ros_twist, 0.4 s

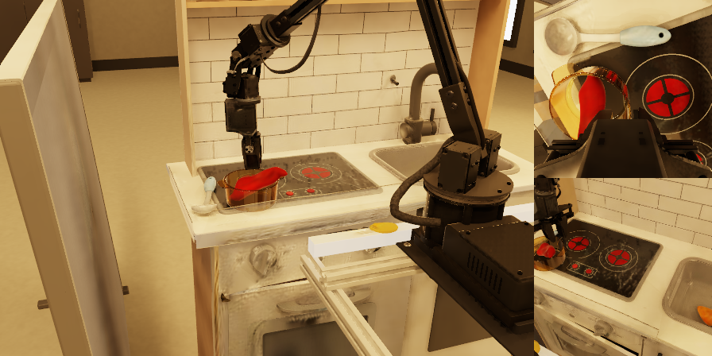R 286 183 130, -9 -2 -100, 95 -30 -8, 19. Camera -479 381 442, 88 -26 -40, -28 -96 1

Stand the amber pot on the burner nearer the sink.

twist: {linear: {x: -0.002, y: 0.005, z: 0.000}, angular: {x: -0.01, y: 0.01, z: 0.02}}
gripper: {position: 0.018}
